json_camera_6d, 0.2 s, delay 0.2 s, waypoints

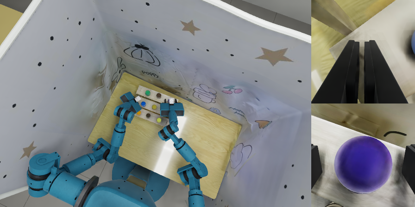R 99 -16 1247, 0 -48 88, 100 0 0, 61. L -127 -28 1312, 28 -24 93, 56 83 4, 3. Camera 1416, 0 -20 -98
{"right": {"position": [0.099, -0.016, 1.247], "rotation": [-0.005, -0.880, -0.475, 1.000, -0.004, -0.003], "gripper": 0.061}, "left": {"position": [-0.127, -0.028, 1.312], "rotation": [0.778, -0.511, -0.366, 0.561, 0.827, 0.040], "gripper": 0.003}}

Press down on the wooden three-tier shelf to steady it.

{"right": {"position": [0.100, -0.016, 1.247], "rotation": [-0.003, -0.880, -0.475, 1.000, -0.001, -0.004], "gripper": 0.060}, "left": {"position": [-0.126, -0.027, 1.316], "rotation": [0.783, -0.509, -0.358, 0.557, 0.830, 0.038], "gripper": 0.003}}
